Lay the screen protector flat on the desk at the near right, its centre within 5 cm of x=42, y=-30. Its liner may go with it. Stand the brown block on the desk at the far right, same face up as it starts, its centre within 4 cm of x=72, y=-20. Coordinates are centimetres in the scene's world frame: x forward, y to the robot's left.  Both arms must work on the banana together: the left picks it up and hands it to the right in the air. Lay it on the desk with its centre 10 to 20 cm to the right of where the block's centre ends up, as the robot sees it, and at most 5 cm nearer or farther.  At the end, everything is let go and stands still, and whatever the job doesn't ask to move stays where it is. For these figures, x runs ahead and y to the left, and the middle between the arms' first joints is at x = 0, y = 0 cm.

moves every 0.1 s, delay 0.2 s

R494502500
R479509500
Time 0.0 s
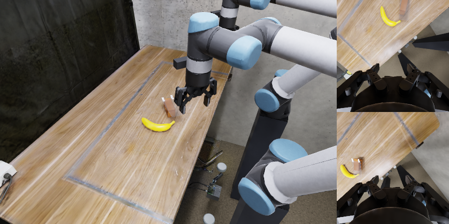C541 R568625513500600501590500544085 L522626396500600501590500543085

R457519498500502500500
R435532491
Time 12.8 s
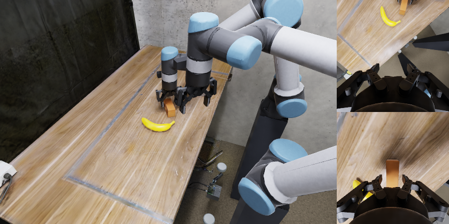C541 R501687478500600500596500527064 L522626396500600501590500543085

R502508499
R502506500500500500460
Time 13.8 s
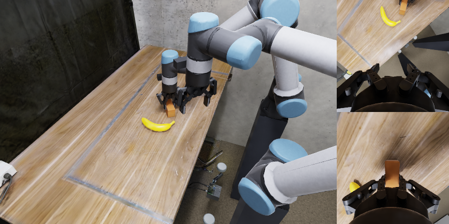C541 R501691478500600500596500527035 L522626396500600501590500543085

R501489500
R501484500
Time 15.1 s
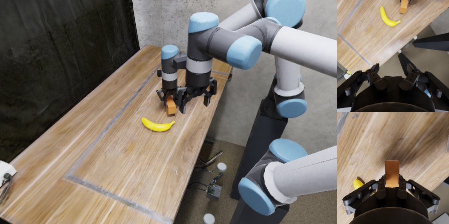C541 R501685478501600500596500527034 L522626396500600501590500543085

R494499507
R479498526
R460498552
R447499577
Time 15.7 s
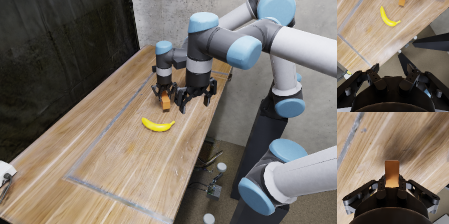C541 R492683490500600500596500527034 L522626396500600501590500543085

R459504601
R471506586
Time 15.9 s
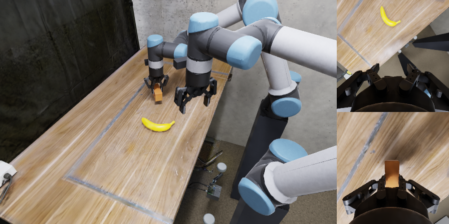C541 R481682508500600500596500527034 L522626396500600501590500543085

R485506557
R494506527
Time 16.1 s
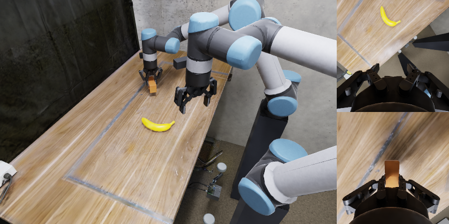C541 R474682526500600500596500527034 L522626396500600501590500543085

R500505507
R501505501
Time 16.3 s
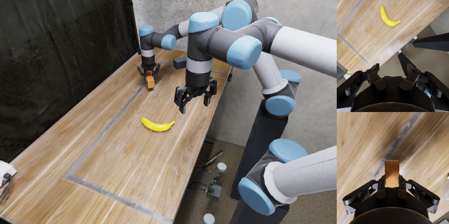C541 R471683535500600500596500527034 L522626396500600501590500543085

R501505501
R501505501
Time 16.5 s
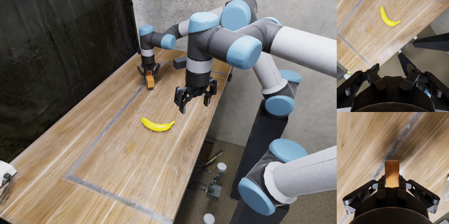C541 R471683536500600500596500527034 L522626396500600501590500543085

R501503501
hold
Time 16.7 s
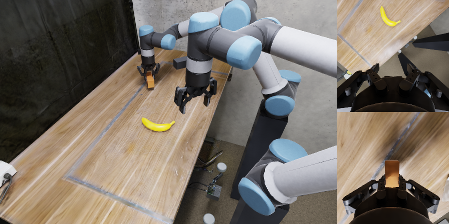C541 R471683536500600500596500527034 L522626396500600501590500543085

hold
R500507500
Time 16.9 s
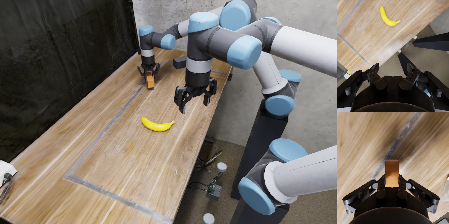C541 R471684536500600500596500527034 L522626396500600501590500543085

R500512500
R501510500
R501508499
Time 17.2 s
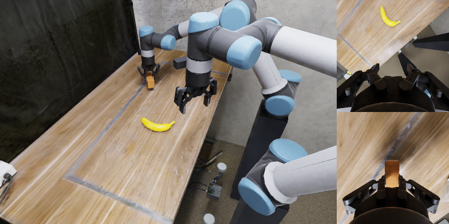C541 R471685536500600500596500527034 L522626396500600501590500543085

R501509499
R500510499
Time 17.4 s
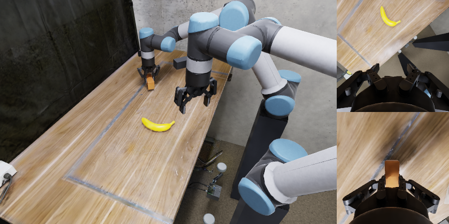C541 R471687536500600500596500527034 L522626396500600501590500543085

R501509499
R501505499500500500540
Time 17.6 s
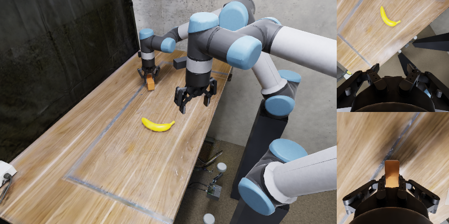C541 R471688536500600500596500527034 L522626396500600501590500543085

R501504499500500500540
R500502499500500500540
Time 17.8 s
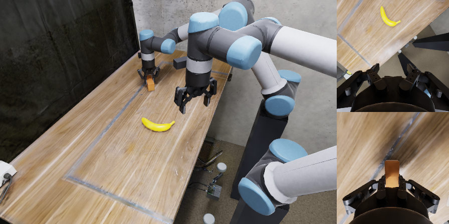C541 R471689536500600500596500527034 L522626396500600501590500543085

R500502499500500500540
R501501499500500500527
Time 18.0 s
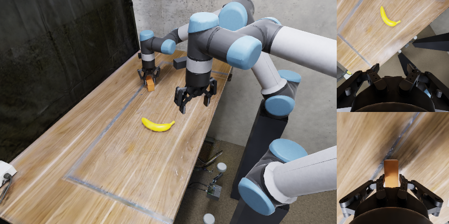C541 R471690536500600500596500527052 L522626396500600501590500543085

R501501499500500500514
R500494500
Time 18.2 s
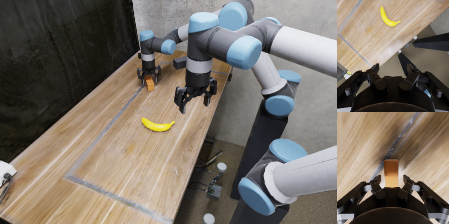C541 R471690536500600500596500527078 L522626396500600501590500543085

R500487500
R500482500
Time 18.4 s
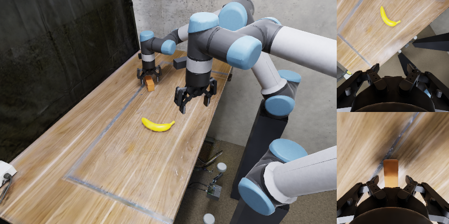C541 R471690536500600500596500527085 L522626396500600501590500543085

R499480500
R498479501
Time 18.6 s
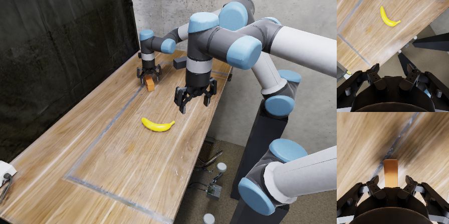C541 R472689536501600500596500527085 L522626396500600501590500543085

R499480501
R499485500
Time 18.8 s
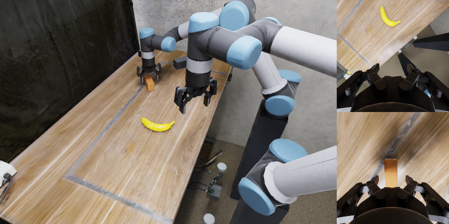C541 R472686536501600499596499527085 L522626396500600501590500543085

R499491500
R498494501
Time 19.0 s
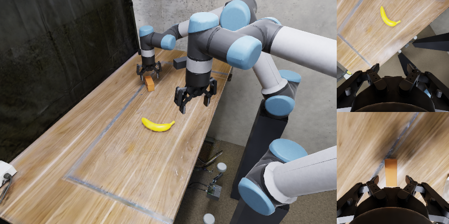C541 R472683536501600499596499527085 L522626396500600501590500543085

R498494501
R499494501
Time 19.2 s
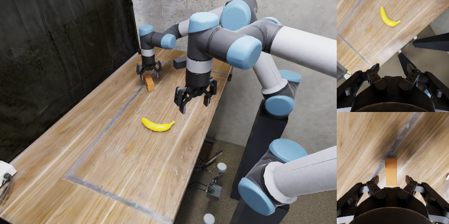C541 R472683536501600499596499527085 L522626396500600501590500543085

R499495500
R499497500
hold
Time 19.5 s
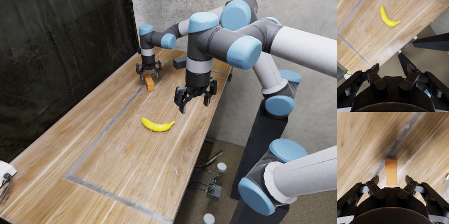C541 R471682536500600500596500527085 L522626396500600501590500543085

hold
hold
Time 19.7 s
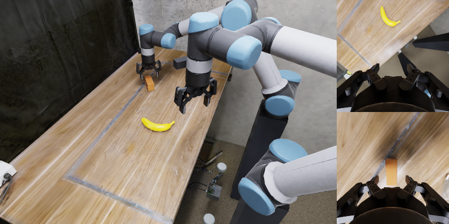C541 R471682536500600500596500527085 L522626396500600501590500543085

R509490494496502500500
R530466477487509499500
R557438455476518498500
R572420438469525497500
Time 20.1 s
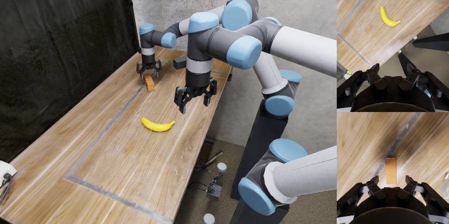C541 R473679535500600497597500525085 L522626396500600501590500543085

R570423437470525497500
R550445453479518497500
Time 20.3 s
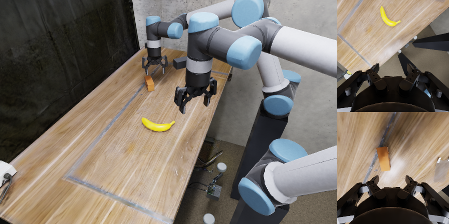C541 R484667526500598480599502513085 L522626396500600501590500543085

R524475477490509499500
R506495494497502499500
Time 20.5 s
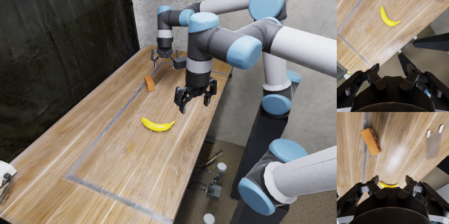C541 R497653514498593463600501497085 L522626396500600501590500543085

R500502500
R501502500
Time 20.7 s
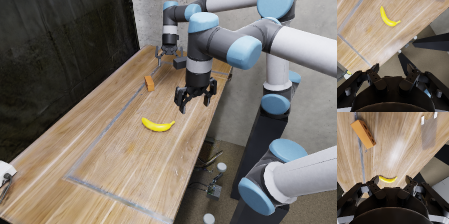C541 R500649511496591458600500492085 L522626396500600501590500543085

R501503499
R501503499
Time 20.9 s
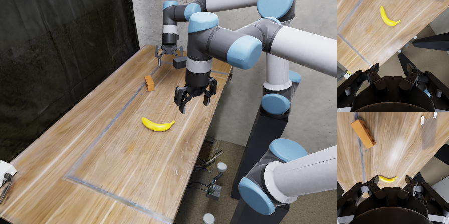C541 R500649511497591458600500492085 L522626396500600501590500543085

hold
hold
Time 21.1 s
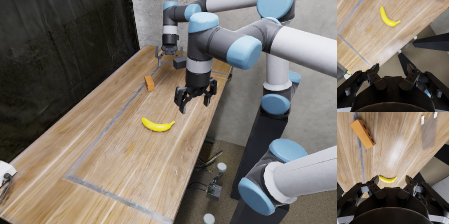C541 R500649511497591458600500492085 L522626396500600501590500543085

L499501501
L495504505500497501500
L490509510499494502500
L485515516499491503500
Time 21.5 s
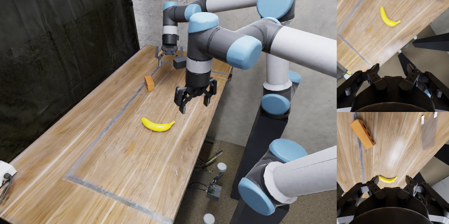C541 R500649511497591458600500492085 L522626396500600501590500544085

L481521521498489504500
L478525525499486505500
